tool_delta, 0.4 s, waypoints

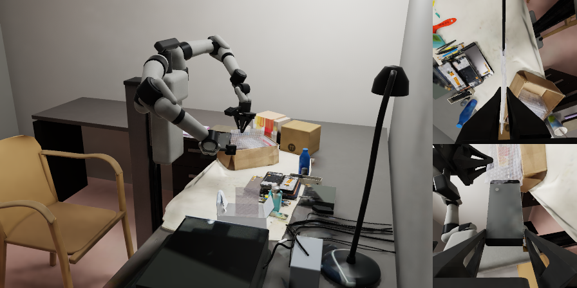R -25 615 1703, 3 13 99, -12 98 -12, 72. L 115 606 1842, -13 98 -12, -68 1 74, 10. Camera 846, 0 34 94, 100 0 0

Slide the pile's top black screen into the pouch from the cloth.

R537499538500500499460 L500500500500500500490
